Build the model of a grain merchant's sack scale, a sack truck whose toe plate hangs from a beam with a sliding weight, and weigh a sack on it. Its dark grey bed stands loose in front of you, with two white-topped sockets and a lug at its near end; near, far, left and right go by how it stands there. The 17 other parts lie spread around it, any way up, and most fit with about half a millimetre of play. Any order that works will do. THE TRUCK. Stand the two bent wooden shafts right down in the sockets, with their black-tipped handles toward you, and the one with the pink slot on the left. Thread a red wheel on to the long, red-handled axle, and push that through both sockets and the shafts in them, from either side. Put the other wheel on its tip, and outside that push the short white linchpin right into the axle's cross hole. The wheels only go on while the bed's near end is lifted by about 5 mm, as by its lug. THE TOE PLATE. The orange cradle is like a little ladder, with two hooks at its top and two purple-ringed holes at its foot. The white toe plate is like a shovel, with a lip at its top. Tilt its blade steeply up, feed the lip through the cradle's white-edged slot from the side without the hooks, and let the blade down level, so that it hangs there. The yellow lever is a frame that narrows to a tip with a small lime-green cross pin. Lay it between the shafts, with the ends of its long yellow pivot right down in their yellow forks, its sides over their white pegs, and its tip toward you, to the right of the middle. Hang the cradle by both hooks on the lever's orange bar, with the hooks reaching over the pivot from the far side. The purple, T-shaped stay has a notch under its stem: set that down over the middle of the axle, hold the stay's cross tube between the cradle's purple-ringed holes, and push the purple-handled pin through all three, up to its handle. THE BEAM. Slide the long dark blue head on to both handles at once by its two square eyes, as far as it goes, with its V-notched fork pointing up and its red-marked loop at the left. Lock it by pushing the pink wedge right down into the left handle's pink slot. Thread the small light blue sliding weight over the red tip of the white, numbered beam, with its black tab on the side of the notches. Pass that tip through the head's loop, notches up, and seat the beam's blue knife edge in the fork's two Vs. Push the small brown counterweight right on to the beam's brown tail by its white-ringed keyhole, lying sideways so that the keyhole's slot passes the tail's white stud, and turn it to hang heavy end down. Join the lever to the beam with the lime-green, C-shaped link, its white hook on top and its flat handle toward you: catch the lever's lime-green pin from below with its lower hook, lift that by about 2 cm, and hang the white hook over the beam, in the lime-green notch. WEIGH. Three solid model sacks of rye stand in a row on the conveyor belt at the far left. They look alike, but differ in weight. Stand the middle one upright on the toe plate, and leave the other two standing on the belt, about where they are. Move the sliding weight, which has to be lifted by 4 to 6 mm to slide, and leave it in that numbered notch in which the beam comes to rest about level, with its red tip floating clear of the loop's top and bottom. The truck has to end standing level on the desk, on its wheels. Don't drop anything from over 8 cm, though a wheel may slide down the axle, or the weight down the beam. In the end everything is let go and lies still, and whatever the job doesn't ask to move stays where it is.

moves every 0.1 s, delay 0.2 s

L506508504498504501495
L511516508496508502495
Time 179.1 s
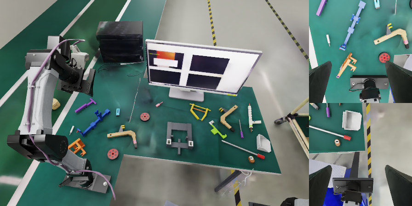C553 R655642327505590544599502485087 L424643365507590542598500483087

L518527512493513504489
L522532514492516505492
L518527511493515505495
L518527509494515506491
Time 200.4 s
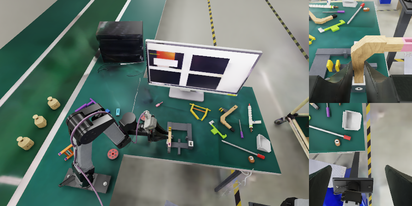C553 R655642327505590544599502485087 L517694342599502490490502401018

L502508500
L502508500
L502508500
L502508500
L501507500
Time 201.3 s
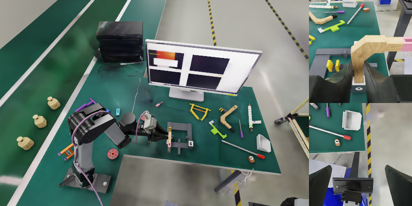C553 R655642327505590544599502485087 L517695342599502490490502401018

hold
hold
hold
R500503505499496498500 L500500500501499501514
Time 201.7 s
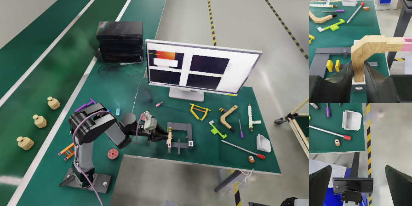C553 R655642327505590544599502485087 L517696342599503490490502401018

R499505510498491497500 L500500500501499501512
R499510519496485494494 L492497501500499500510
R498512526495480491494 L483490504
R498511529496477490491 L472484507499497498500
R498509528497477489495 L464478511499496498500
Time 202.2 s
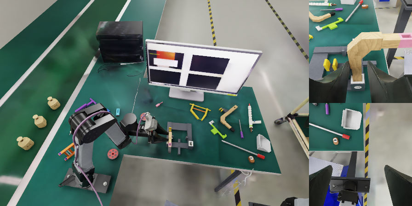C553 R654646332502592539600499496082 L516696342599504490489503401028

R499504521499482491500 L473470509502498495500
R499503519500483492495 L478457511505497493500
R499503519500484492495 L477457515504494493500
R497505522499482492500 L473454520504491493500
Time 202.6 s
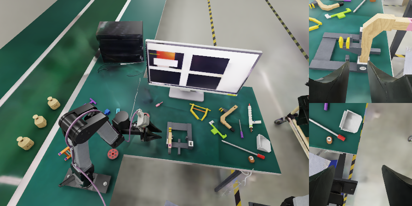C553 R653650339501594535599493516075 L506696346600507497497498400028

R496508523498481491500 L471453520504490492500
R496510524498481491500 L470454519503489492500
R496508522499482492500 L472457516503490493500
R494509525499480491491 L473459513503490494500
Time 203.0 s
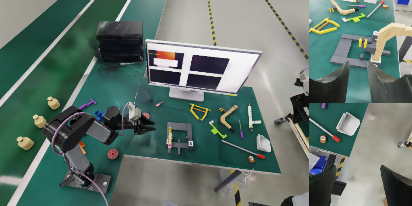C553 R652654345501595531594488533072 L497687354599504511511499401028

R492511528498477491491 L472460512504490493500
R489515530498475490491 L480466507504493494500
R488517530497474490495 L490475503503496495500
R487517529497473490493 L496480499503499496500
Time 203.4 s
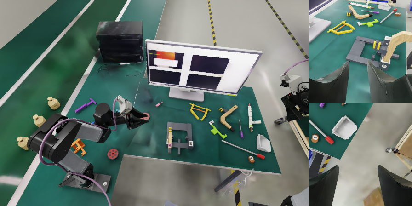C553 R649658353501596528584484552062 L489681359598501522522498402028

R486517530497473490495 L497481499504499496500
R485518530498473490493 L497481498504500496500
R484519530498473490495 L498481498504500496500
R482520528498473490493 L498483499504500497500
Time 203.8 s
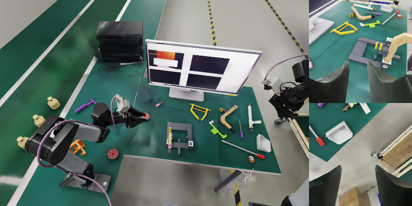C553 R644666362502597523566482573053 L488680359597501522522497403028

R481520528498473491500 L499489499502500498500
R480521526497473491493 L500494500
R479522526497472491495 L500497500
R477523526498472491494
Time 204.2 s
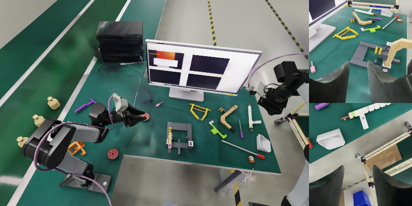C553 R639672369504598519546481587045 L488676359597498523523499403028

R476524525498472492500
R475524523497472492500
R475525522497473492500
R473526521497472492500
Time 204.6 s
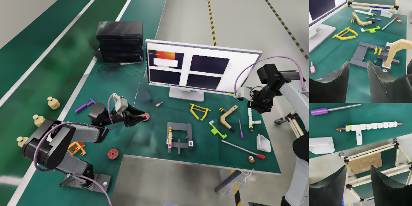C553 R630682376506599515516484597039 L488676359597497523523499403028

R472527520497472492500
R471527519497472493500
R471528518497472493500
R470529516497472493500
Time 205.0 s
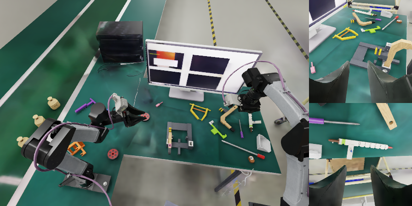C553 R621692382509599512488489599039 L488676359597497523523499403028

R471528514497473493500
R478520511498480495500
R482516509499483496500
R484514509500485496500
